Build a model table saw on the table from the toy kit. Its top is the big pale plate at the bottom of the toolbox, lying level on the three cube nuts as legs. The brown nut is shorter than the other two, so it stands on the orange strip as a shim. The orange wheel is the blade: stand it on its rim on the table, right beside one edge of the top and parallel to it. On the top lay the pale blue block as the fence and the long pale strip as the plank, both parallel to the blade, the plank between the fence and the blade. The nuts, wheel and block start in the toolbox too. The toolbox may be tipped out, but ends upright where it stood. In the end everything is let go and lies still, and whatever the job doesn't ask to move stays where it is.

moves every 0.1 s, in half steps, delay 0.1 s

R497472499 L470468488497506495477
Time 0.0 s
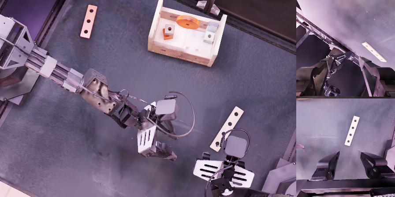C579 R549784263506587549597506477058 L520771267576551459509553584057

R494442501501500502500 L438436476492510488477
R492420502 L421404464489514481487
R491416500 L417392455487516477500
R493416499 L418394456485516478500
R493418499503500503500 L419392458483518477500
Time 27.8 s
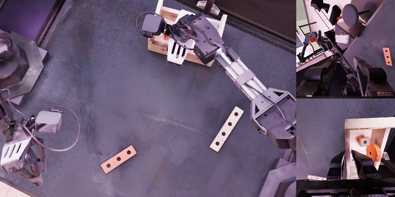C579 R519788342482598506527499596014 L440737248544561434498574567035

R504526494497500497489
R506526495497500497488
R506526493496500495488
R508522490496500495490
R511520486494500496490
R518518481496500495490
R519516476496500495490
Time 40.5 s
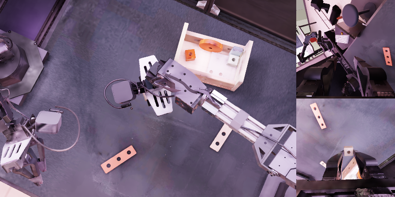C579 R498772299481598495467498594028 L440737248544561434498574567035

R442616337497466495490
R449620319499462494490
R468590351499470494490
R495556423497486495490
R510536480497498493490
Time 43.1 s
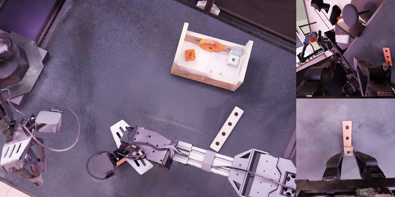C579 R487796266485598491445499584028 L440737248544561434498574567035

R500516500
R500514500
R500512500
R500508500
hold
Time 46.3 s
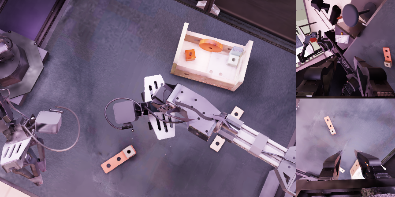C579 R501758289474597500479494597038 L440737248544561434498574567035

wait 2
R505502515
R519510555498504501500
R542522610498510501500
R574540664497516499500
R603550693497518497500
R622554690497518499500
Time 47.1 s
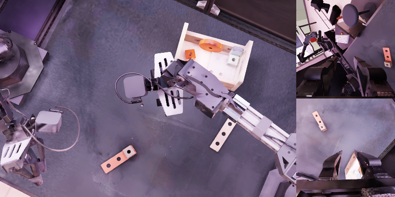C579 R508760308472596503483493598038 L440737248544561434498574567035

R628552670496518500500
R615546634496514502500
R583534587496510502500
R540522539
R510516511
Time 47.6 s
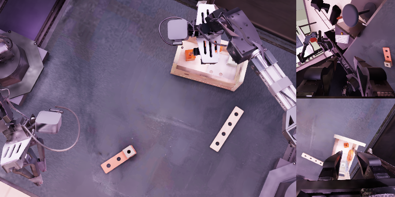C579 R532767339472596506495493600038 L440737248544561434498574567035

R500512500
R500512500
R502512499
R502512499
R502510499
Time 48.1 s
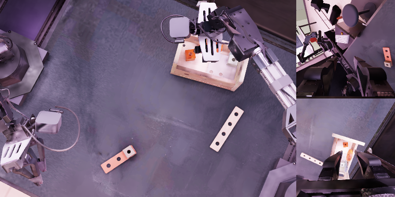C579 R532767339472596505495493600038 L440737248544561434498574567035

R503506501
R503504501
hold
hold
hold
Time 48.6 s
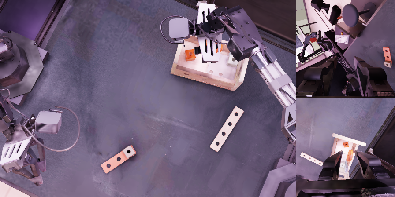C579 R532769339472596504495494600038 L440737248544561434498574567035

R500510500
R501522497499500498500
R502536495
R505542491497502497500
R507544490496502495500
R508544490496502495500
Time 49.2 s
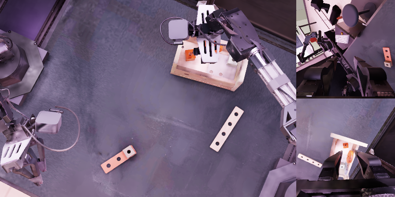C579 R532773340472596505495494600038 L440737248544561434498574567035

R507540490496502495500
R504540489497502497500
R504542489497502497500
R503544492
R502544490497504497500
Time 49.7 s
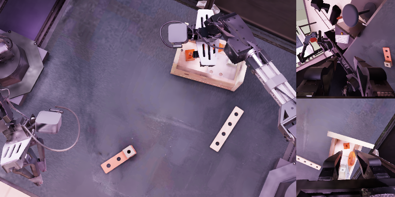C579 R533780339474596504496495600038 L440737248544561434498574567035

R502544490497504497500
R501542488
R499540489
R500542487496502495500
R499542487496502495500
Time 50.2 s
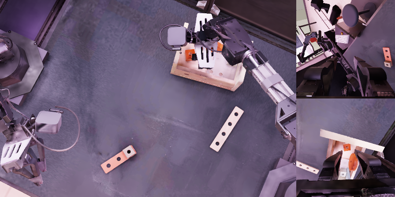C579 R533787340474597504498495600038 L440737248544561434498574567035

R499544487496502495500
R501544488
R501540488
R500534487
R500528487
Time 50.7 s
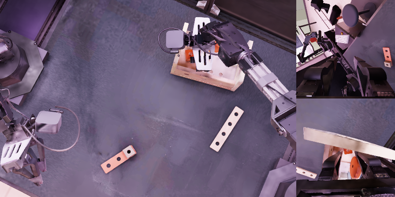C579 R533794339476597504499496600038 L440737248544561434498574567035

R501520488
R500514487
R498508490
R495504494500502500500
R497504495500502500479
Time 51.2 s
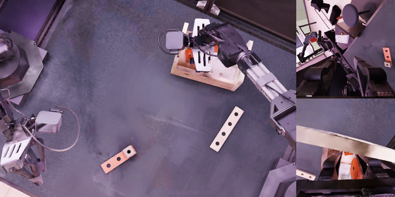C579 R533796339476597504499496600038 L440737248544561434498574567035

R497502493500500500479
R498502492497500499488
R498502492497500499490
R498502492499500498490
R497502495499500498490
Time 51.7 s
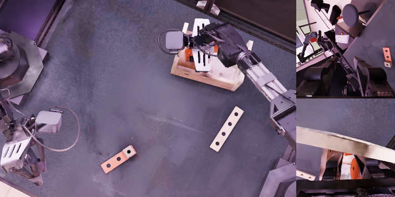C579 R533796340476597504499496600028 L440737248544561434498574567035

R496468495500500500490
R495432498
R518410467501486502490
R542402439503472501490
R558402425503464501490
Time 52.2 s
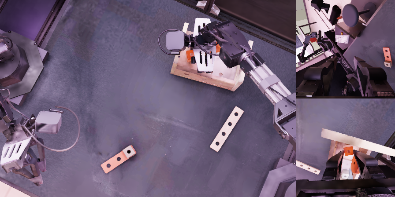C579 R534787335476597501494497600028 L440737248544561434498574567035

R559402424503464501490
R542436454501478502490
R524470480500492500490
R511496495
R508498498
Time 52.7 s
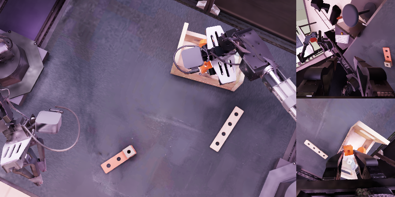C579 R541773324476597498475496597028 L440737248544561434498574567035

R508498498
R508498498
R507498501
R504498500
hold
hold
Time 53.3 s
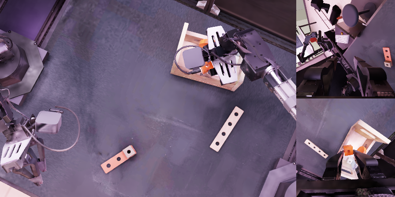C579 R542773324476597498475496597028 L440737248544561434498574567035

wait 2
R488506492
R455516466500496500490
R408530426500490500490
R366546377500482500490
R348556339502476499490
R356562313502476499490
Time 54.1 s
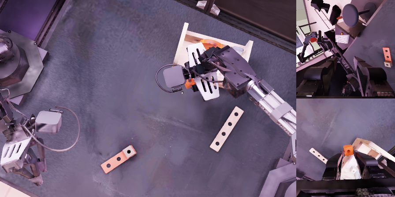C579 R527778311476597497470496595028 L440737248544561434498574567035

R379564305500478500490
R408558316501480502490
R439552345500484500490
R465536397500488500490
R485522449
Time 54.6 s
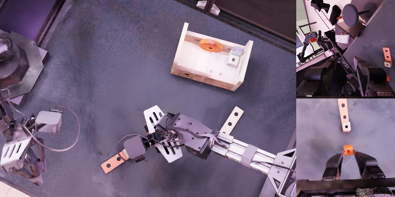C579 R504789272475597494454494589028 L440737248544561434498574567035

R497516484
R500512496
R501512497
R501512497
R501512497
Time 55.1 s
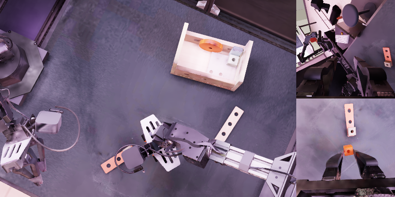C579 R502790269475597494453494588028 L440737248544561434498574567035

R501510497
R499506498
hold
hold
hold
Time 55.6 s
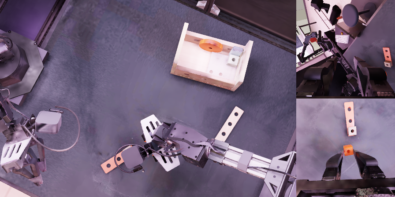C579 R503791268476597493454494588028 L440737248544561434498574567035

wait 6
R501510502
R503522501
R504528500
R504528500
R504526500
R504522500
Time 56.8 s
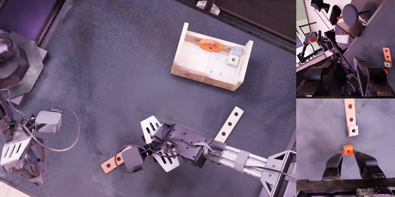C579 R503796268476597494454494589028 L440737248544561434498574567035

R504520500
R504514500
R503506501
R503504501
hold
